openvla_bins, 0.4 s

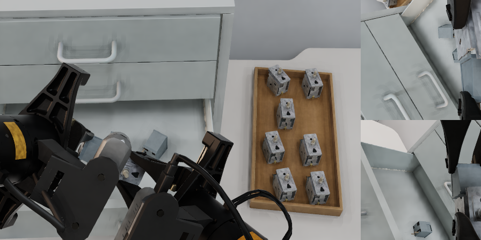R -44 55 561, -64 -43 64, 43 -89 -17, 26. L -106 24 567, 29 -1 96, -48 87 15, 19. Camera 765, 1 -60 -80

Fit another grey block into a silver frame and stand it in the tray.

128 128 128 128 128 128 0 126 124 126 119 113 165 0
